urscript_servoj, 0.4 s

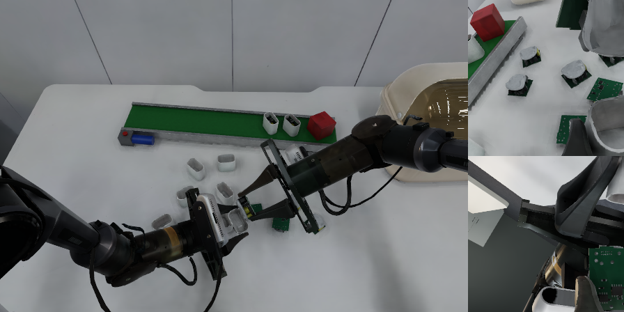R joints 25 100 -55 71 63 23, 220 0 208, -23 86 -46, -74 -46 -49, 37. L joints -41 105 -17 21 -58 19, 224 27 118, 45 -78 -42, -88 -34 -32, 47. Camera -13 33 677, 58 0 -82, -1 -100 0
servoj([0.4383, 1.7368, -0.9653, 1.2320, 1.1027, 0.4028]) # right
rq_move(159) # right
servoj([-0.7070, 1.8256, -0.3025, 0.3642, -1.0176, 0.3388]) # left
rq_move(134) # left

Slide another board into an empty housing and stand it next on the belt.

servoj([0.4703, 1.7568, -0.9245, 1.2900, 1.0806, 0.3515]) # right
rq_move(255) # right
servoj([-0.7023, 1.8380, -0.3017, 0.3857, -1.0190, 0.3399]) # left
rq_move(249) # left
